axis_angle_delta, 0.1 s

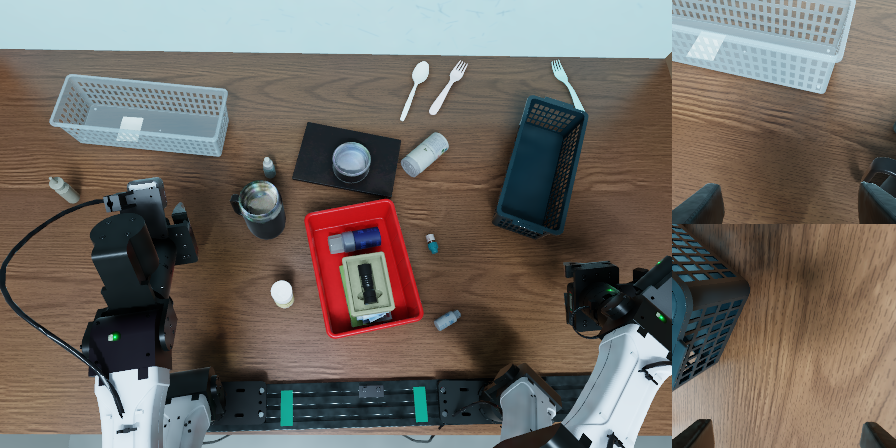R 194 -374 118, 54 -5 -84, -84 -13 -53, 52. L 269 292 241, 83 15 -53, 17 -99 -1, 50. Camera 4 45 891, 36 -2 -93, -1 -100 2

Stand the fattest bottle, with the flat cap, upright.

right position: 1.2 4.6 -0.8; rotation: -0.62 -0.03 0.79 26.0; gripper: 5.3
left position: 0.0 0.0 0.0; rotation: -0.24 0.39 0.89 0.1; gripper: 5.0
